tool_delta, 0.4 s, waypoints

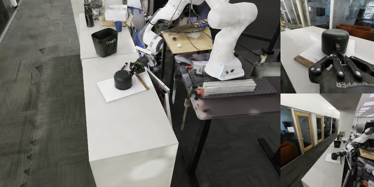R -64 911 1210, -59 28 -76, -79 -1 61, 13. Camera 957, 0 67 74, 100 0 0

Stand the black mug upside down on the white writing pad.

R500500499500501502487
